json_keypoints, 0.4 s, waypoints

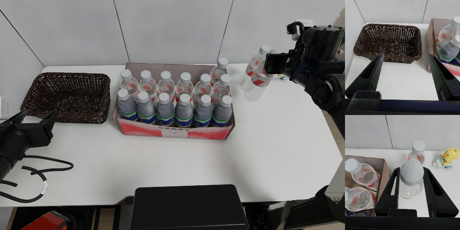R 415 -319 282, 87 2 -49, 2 -100 0, 32. L 231 294 297, 91 -2 -42, -2 -100 1, 65. Camera -16 -10 708, 49 -1 -87, -3 -100 0
{"right": {"points": [310.8, -320.9, 340.5, 414.8, -293.0, 281.5, 415.9, -344.8, 281.7]}, "left": {"points": [122.3, 295.9, 348.2, 230.3, 251.3, 297.7, 231.7, 336.6, 297.2]}}

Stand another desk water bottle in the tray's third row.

{"right": {"points": [348.6, -268.3, 420.0, 461.6, -243.9, 386.5, 464.2, -263.7, 386.8]}, "left": {"points": [122.3, 296.0, 348.0, 230.4, 250.8, 297.7, 231.8, 337.2, 297.1]}}
